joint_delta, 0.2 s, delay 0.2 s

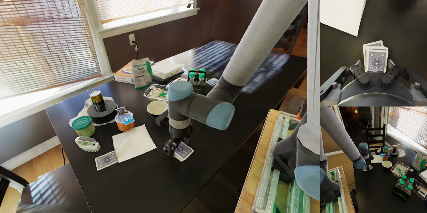R joints -181 -68 142 -164 -90 6, 369 129 17, 0 0 -100, -12 -99 0, 85. Camera 162 471 555, 51 -60 -62, -79 -60 -7

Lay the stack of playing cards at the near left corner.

R495514501485500496460
